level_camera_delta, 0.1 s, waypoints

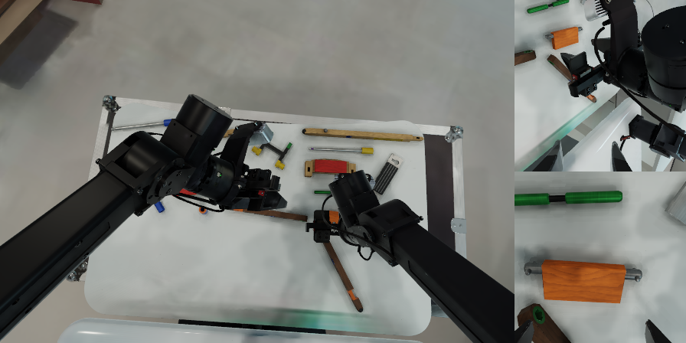R 181 717 44, 4 100 8, 100 -4 -4, 71. L 24 544 72, 73 66 -20, 65 -75 -12, 30. Camera 759, 0 98 22, 100 0 0

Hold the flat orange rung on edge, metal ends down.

R498495509507511505502 L500500499500500501501
